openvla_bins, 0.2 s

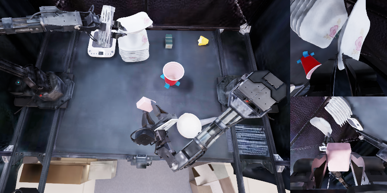R 12 37 614, -39 -80 45, -63 59 50, 35. L -92 -283 719, 59 -15 79, 21 -92 -33, 8. Camera 805, -1 -35 -94

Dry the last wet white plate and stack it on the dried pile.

128 128 128 128 128 128 0 126 132 146 154 120 154 0
